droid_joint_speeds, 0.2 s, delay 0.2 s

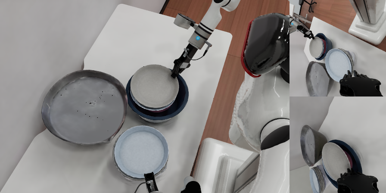R joints 27 56 19 98 -16 12 -15, 291 -173 112, 30 61 -74, -41 -62 -67, 3. L joints -34 -32 0 -109 154 22 53, 247 257 171, 31 -53 -79, -44 66 -61, 14. Camera 183 471 1023, 17 -49 -86, -94 -34 0

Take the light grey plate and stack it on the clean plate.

[0.32, -0.46, -0.13, 0.51, 0.18, -0.15, 0.43, 1.00, -0.65, 0.02, 0.31, 0.17, 0.16, 0.21, -0.65, 0.58]
